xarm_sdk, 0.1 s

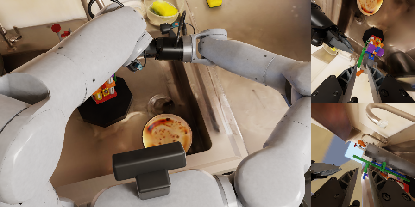R 472 -16 356, 14 99 3, 40 -3 -92, 21. L 432 31 429, 51 8 -85, -53 81 -24, 23. Camera -71 19 1115, 43 -9 -90, -21 -98 0
right.set_servo_cartesian([472.3, -16.2, 356.3, -88.1, -23.7, -8.9])
right.set_gripper_position(212)
left.set_servo_cartesian([431.8, 31.0, 429.5, -164.2, 27.3, -139.4])
left.set_gripper_position(233)

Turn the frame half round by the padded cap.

right.set_servo_cartesian([480.8, -14.4, 361.3, -88.0, -30.1, -7.4])
right.set_gripper_position(202)
left.set_servo_cartesian([417.3, 29.8, 425.4, -159.8, 27.1, -132.4])
left.set_gripper_position(230)
